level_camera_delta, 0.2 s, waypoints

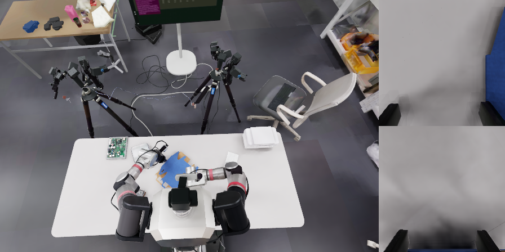R -6 1378 179, 0 100 0, -66 0 -75, 72. L -253 1424 390, 20 95 23, 75 0 -66, 88. Camera 1442, -1 91 42, 100 1 0

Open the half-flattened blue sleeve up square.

R493496492500504500499 L507500499500504500500
